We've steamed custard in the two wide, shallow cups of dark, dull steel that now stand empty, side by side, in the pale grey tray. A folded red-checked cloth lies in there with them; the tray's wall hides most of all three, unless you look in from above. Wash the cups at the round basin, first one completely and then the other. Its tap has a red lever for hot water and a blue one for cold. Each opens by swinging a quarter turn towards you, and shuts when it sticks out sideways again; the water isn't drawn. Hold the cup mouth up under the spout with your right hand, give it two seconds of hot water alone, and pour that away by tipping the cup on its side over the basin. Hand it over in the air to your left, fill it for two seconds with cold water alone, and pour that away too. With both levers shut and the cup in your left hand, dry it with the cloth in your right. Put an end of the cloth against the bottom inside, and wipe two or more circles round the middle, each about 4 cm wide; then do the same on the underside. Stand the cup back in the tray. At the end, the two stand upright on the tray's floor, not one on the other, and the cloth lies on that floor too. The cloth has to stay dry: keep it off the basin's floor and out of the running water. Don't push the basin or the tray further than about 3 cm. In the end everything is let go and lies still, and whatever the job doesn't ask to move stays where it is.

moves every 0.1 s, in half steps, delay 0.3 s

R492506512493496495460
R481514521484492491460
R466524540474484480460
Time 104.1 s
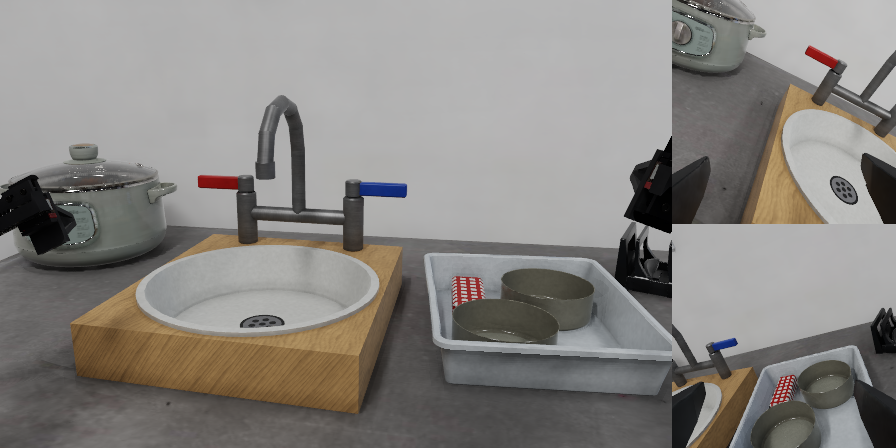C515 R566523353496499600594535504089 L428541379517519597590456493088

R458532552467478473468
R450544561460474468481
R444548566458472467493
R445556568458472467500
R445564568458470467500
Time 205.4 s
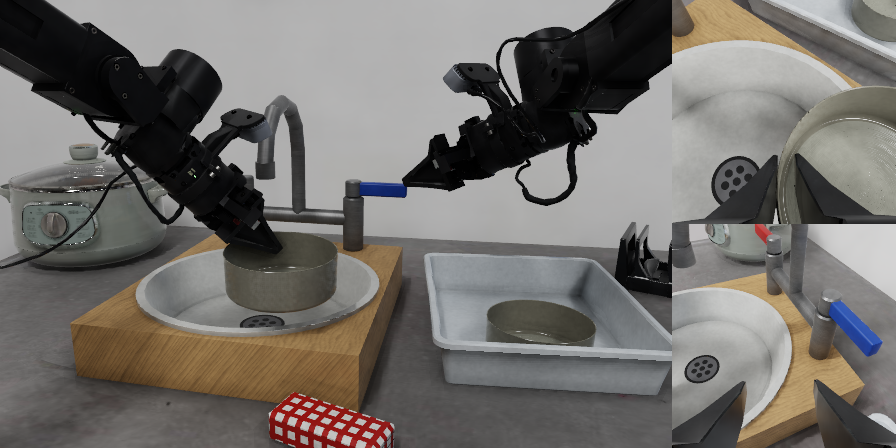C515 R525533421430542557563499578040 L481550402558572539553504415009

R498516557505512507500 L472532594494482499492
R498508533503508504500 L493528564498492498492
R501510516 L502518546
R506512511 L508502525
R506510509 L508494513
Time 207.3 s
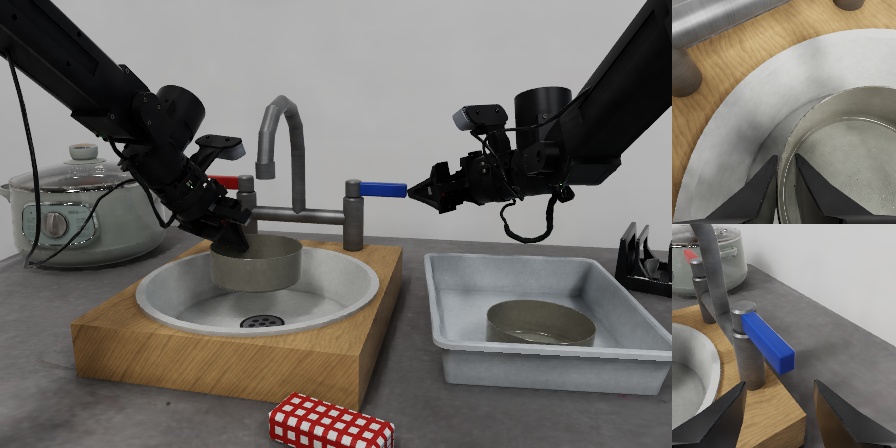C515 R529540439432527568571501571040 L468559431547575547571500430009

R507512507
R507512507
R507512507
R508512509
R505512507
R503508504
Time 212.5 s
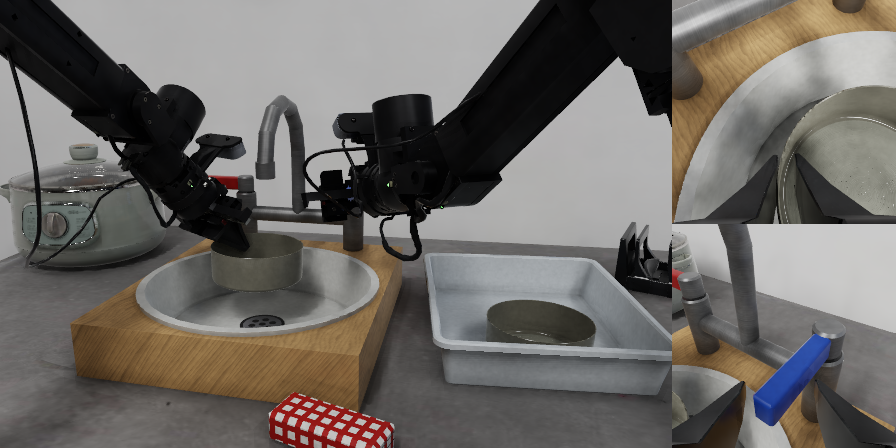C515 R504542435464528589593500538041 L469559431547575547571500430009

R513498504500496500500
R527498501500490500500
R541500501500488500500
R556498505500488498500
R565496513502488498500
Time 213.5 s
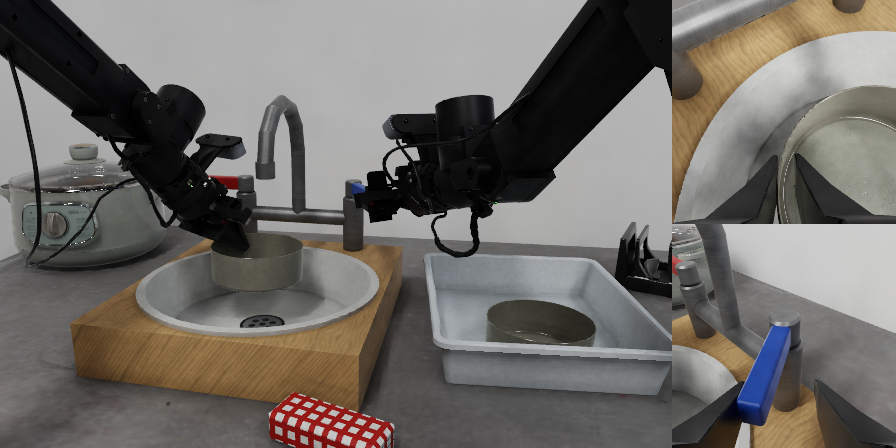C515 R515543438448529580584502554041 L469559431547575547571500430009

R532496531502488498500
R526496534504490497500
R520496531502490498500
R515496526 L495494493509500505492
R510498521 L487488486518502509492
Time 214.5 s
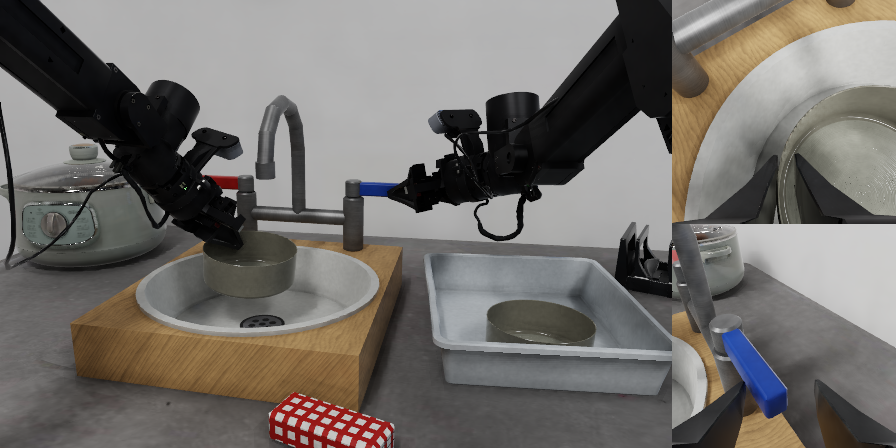C515 R523542447431529567570503571041 L467557427543572555568515428009

R545488456 L497456468556510541492
R540482463 L503458469556510543492
R528484475 L505458471556508543492
R512490486 L509458470554506543492
R503490493 L511458470554506543492
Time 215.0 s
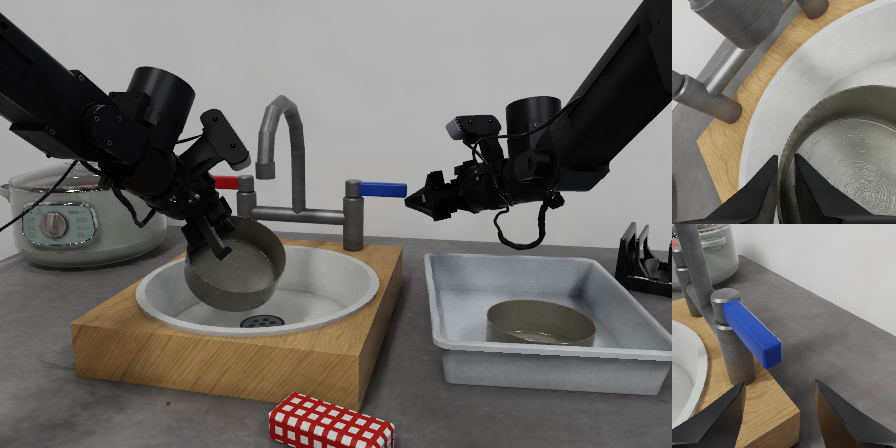C515 R530544441434530569573503569041 L467548418533554577548561437009

R500490498 L515462469554506543492
R500490500 L517464469554504543492
R500490498 L519466468554504543492
R500490498 L519466468554504543492
R500490500 L517470471550502540492
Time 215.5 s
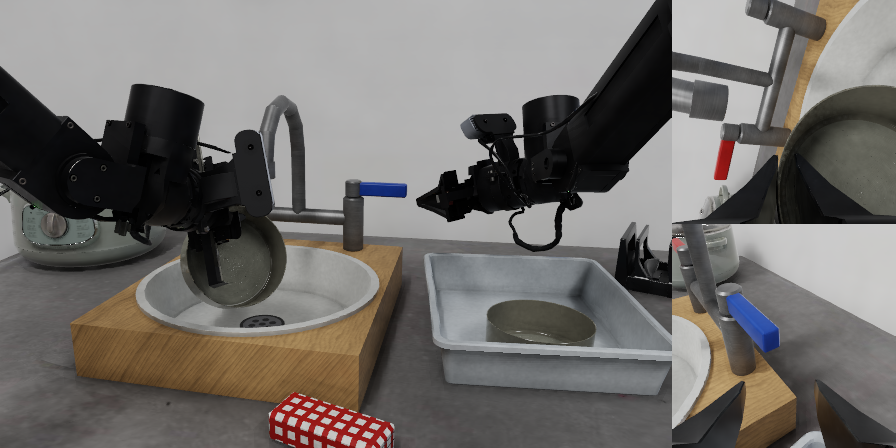C515 R532543439434529569573502569041 L472540410528529592515593466009

R500490500 L516474473547500539492
R500490500 L509478480538498530492
R500490498 L504482485528498522492
R500490498 L497488492516498511492
R500490500 L493496495507496505492
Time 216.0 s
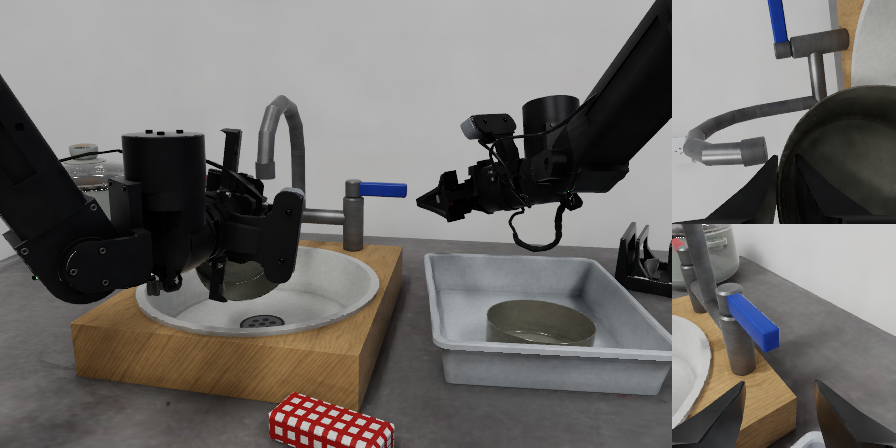C515 R532543439434529569573502569041 L479536403530503595482598503009

R500492500 L491500497
R500492500 L492500499
R500492500 L490500500
R500492500 L490502500
R500492500 L490502500
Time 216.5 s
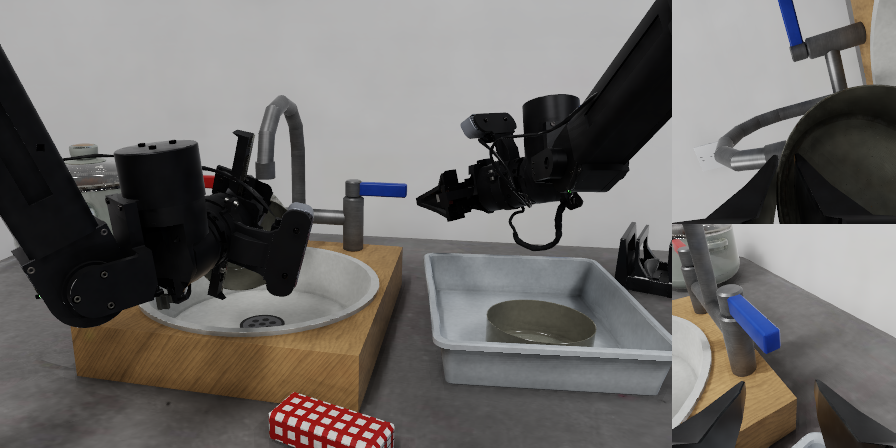C515 R532543439434529569572502569041 L481534401531496595475596513009

R500492500 L490502500
R500494500 L490502500
R500494500 L490502500
L490502500
L490502500
L492500499
L496498501
hold
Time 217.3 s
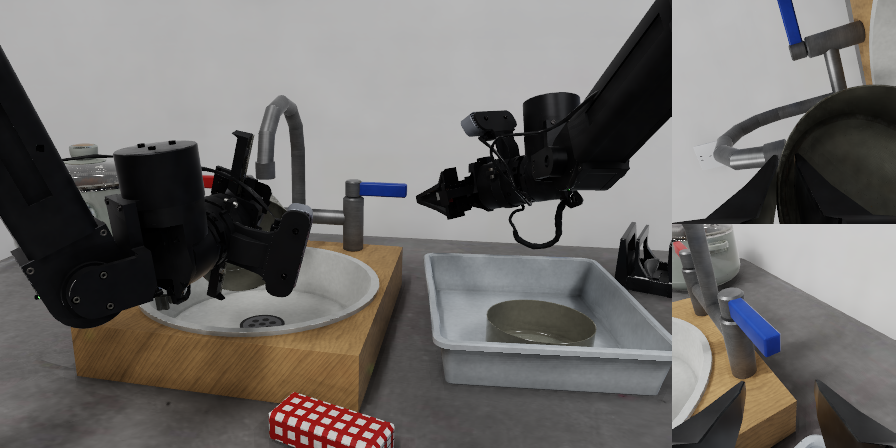C515 R532542439433529569572502569041 L480534401530496595474596512009

hold
hold
R505498483500500500518 L499492496494500489492
R511496468500500498518 L502484489490500479492
R505504434497496494510 L509476482481502463492
R494514408494492491500 L513472480475504451492
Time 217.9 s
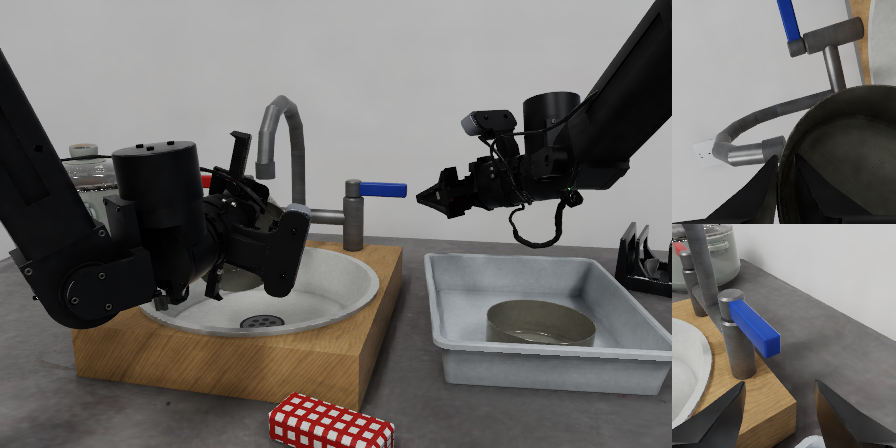C515 R532542438434529569572502569044 L480534401529496596475596512009

R478526386492488489500 L515474481472502444492
R468532376490486488500 L515478483469502440492
R462538373489486486500 L516486487467502439492
R462540373489488484500 L516488489467502437492
R462542375489488484500 L519494493467502437492
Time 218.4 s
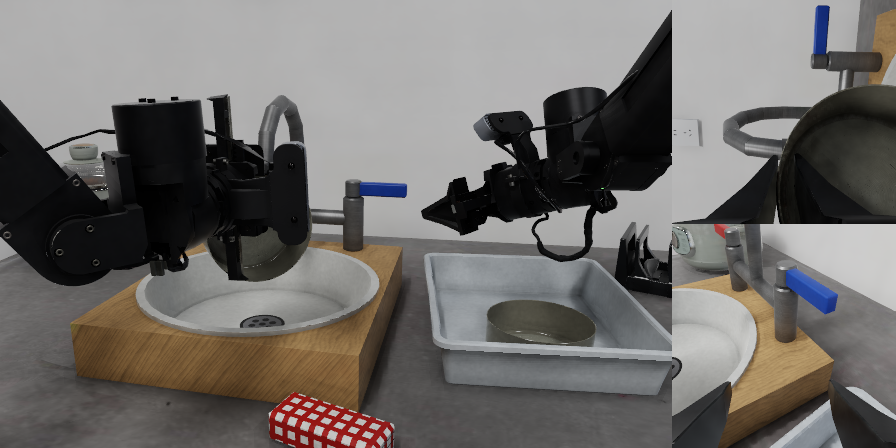C515 R531543418432535565569500572058 L482527397530500596508600497009

R462544377487488484500 L521496494468502434492
R465544378487488484500 L524500496468502434492
R464544376487488482500 L526502496468502434492
R466544376487490482500 L530508497468502434492
R466546376487490484500 L532512499468502434492
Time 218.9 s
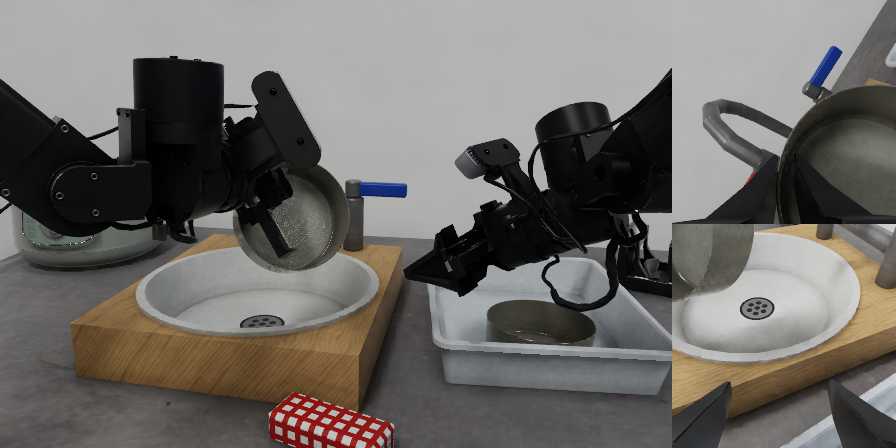C515 R522551387430548553560499580058 L485525395532509594552581475009

R470542387487492486500 L533516500471502438492
R475538401489492486500 L533514500474502444492
R483528426492496489500 L528508499480502455492
R488524443492498491500 L524502500483502462492
R497514472495502495500 L514498500492502477492
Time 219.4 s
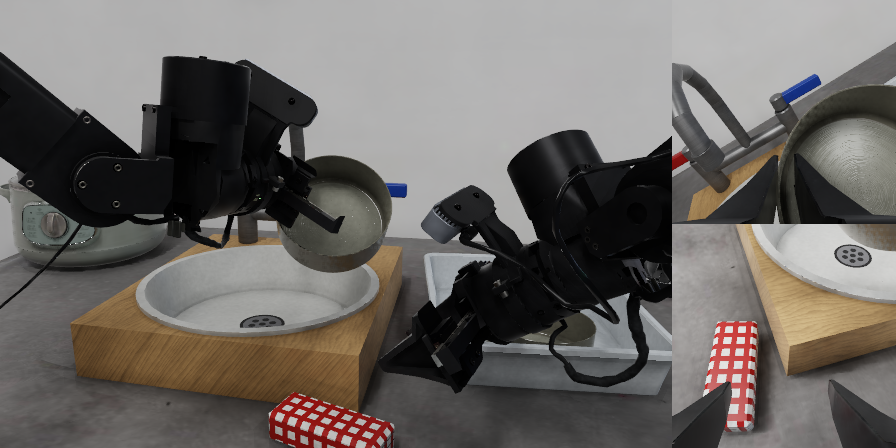C515 R513560358431560541550499587058 L491529395537514592582541461009

R502508489 L508496499496500489492
R504504499 L506494499
R502506498 L504496499
R502506498
R502504498
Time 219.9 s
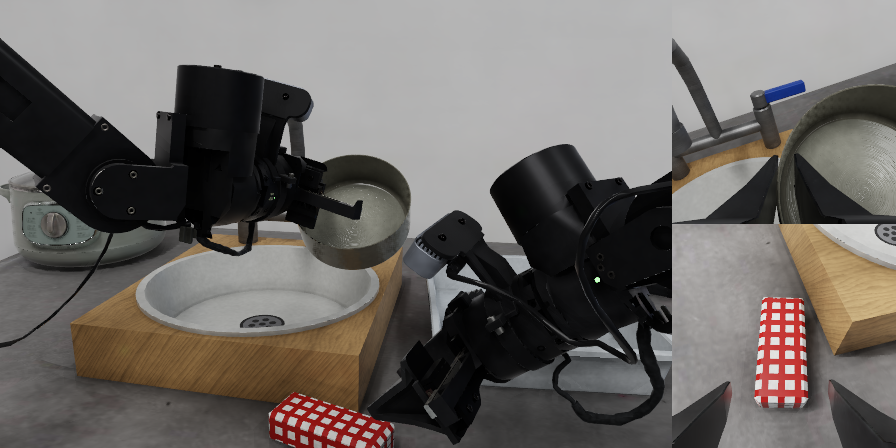C515 R510563349433564537548499588058 L494530395540515591588522458009

hold
R502504498
R502504498
R502504498
R502504498
R502504498
hold
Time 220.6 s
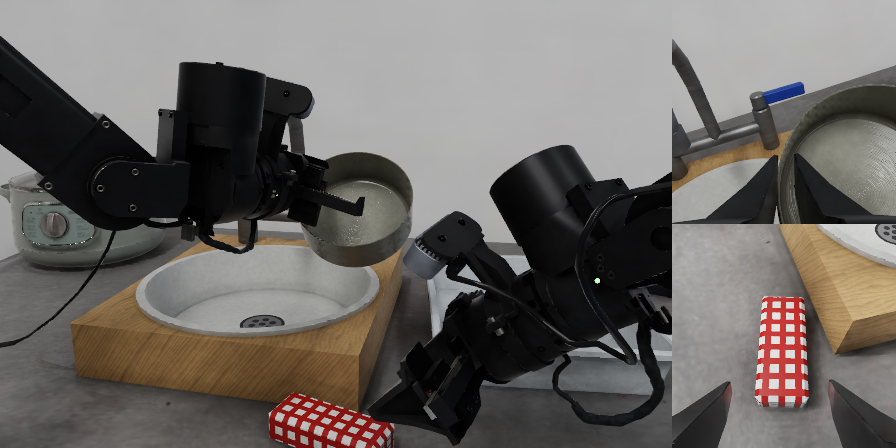C515 R510563349433564537548499588058 L495530395540515591588521458009

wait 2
R493510505
R486520511
R479530518500502500500
R473534523502504502500
R479534518
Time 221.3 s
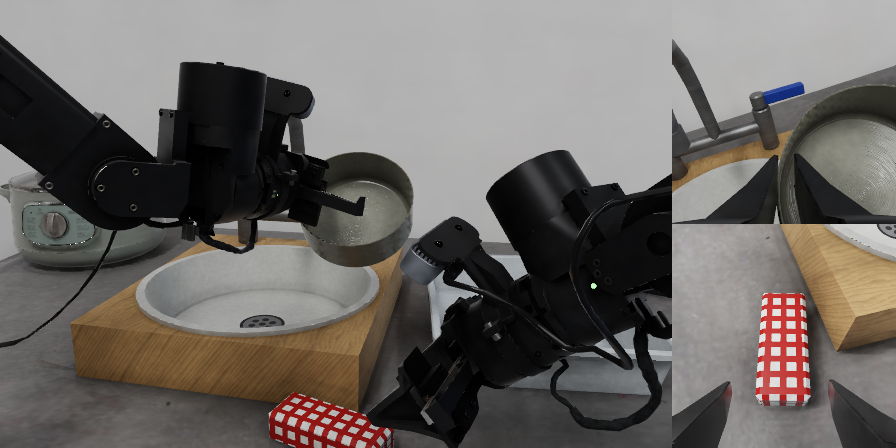C515 R510565349434565537548500587058 L495530395540515591588521458009

R484532515
R490524510
R493520507
R497510505
R498502502
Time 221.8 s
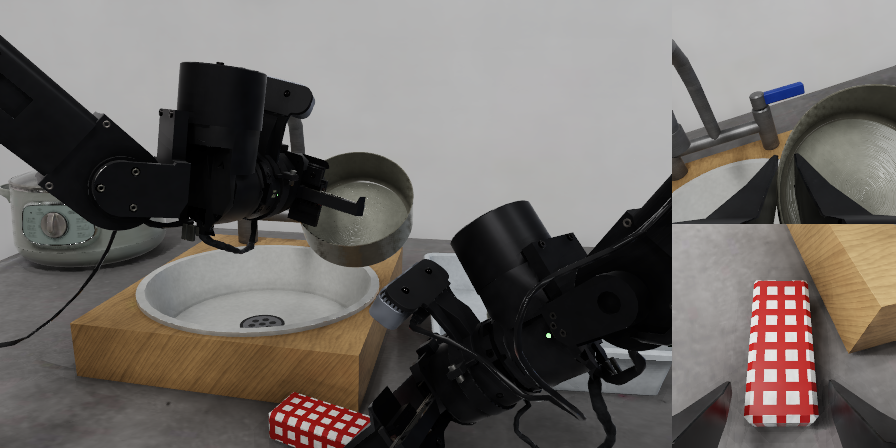C515 R506574352435566538550500587058 L495530395540515591588521458009

R498498502500500502460
R498500502500500502460
R500500502500500502460
R500498502500500502460
R500500502500500500460
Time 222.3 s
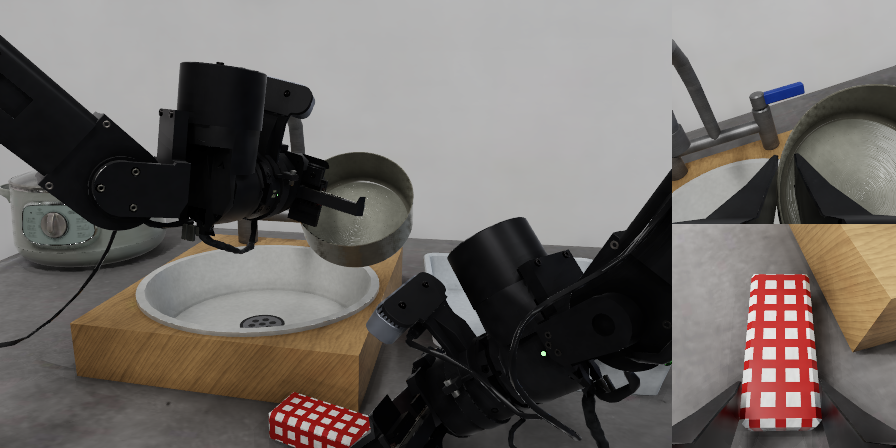C515 R505576352434565538550499587043 L495530395540515591588521458009

R498500500500500500460
R498484500500500502490
R498470500503500504490
R499452496503500506490
R502446489
R514432473494504503490
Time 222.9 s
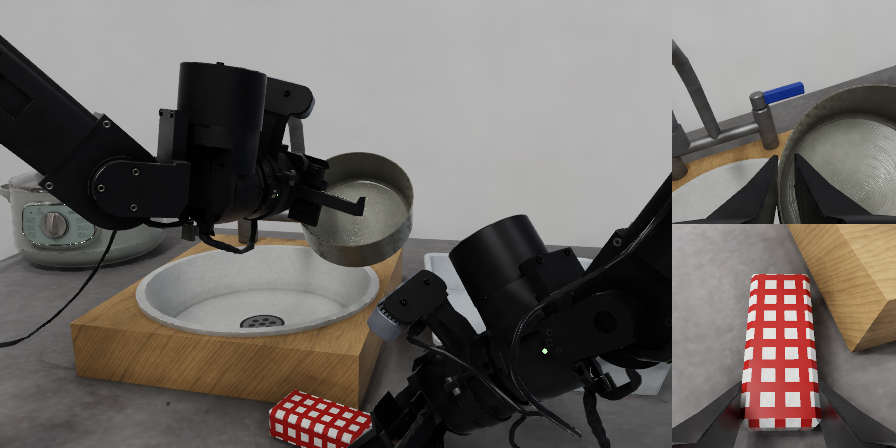C515 R505574353434564539550499586042 L495530395540515591588521458009

R523420459488508502490
R536412461473526509490
R548412469460542513490
R551420477452550514490
R552424481450552517490
